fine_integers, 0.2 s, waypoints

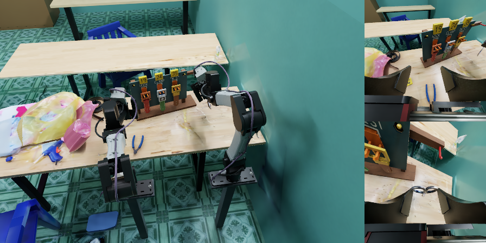R 438 -182 173, 91 10 -40, 26 -90 36, 71. L 320 217 220, 97 -22 -9, -22 -98 0, 87. Camera -539 74 974, 69 -10 -72, -14 -99 0
43833,-18220,17291,24149,6383,16250,7110,32041,21683,21970,22004,-2400,20121,8671

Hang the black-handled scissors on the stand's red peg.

44753,-17926,20300,23388,5868,17710,5876,32026,21639,21918,21999,-2402,20209,8698
